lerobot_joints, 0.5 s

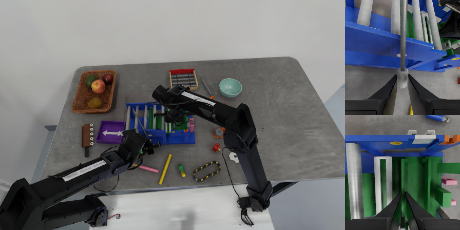R joints 42 123 108 -63 9 45, 363 -16 95, 25 -2 -97, -6 -100 1, 5. L joints -45 67 30 -6 -11 -46, 253 100 99, 64 -36 -68, -6 -91 42, 14. Camera -134 23 865, 57 -4 -82, -8 -100 -1
{"right_j1.pos": 42.0, "right_j2.pos": 122.8, "right_j3.pos": 107.6, "right_j4.pos": -62.7, "right_j5.pos": 8.9, "right_j6.pos": 45.0, "right_grip.pos": 6, "left_j1.pos": -45.5, "left_j2.pos": 67.0, "left_j3.pos": 30.3, "left_j4.pos": -6.0, "left_j5.pos": -10.9, "left_j6.pos": -45.6, "left_grip.pos": 16}

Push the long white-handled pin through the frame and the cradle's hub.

{"right_j1.pos": 42.0, "right_j2.pos": 122.8, "right_j3.pos": 107.6, "right_j4.pos": -62.7, "right_j5.pos": 8.9, "right_j6.pos": 45.0, "right_grip.pos": 0, "left_j1.pos": -44.9, "left_j2.pos": 67.0, "left_j3.pos": 30.4, "left_j4.pos": -5.1, "left_j5.pos": -11.6, "left_j6.pos": -45.6, "left_grip.pos": 0}
